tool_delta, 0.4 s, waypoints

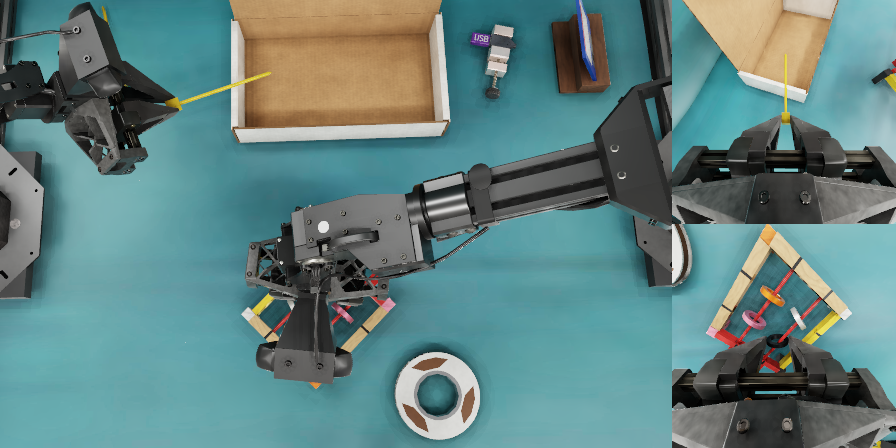R -21 728 82, 1 100 -9, -100 1 10, 31. L -203 670 286, 65 70 29, 37 4 -93, 11. Camera 766, 0 98 21, 100 0 0

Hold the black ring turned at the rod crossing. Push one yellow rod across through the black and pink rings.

R501503496500500488469 L501530504476499531489
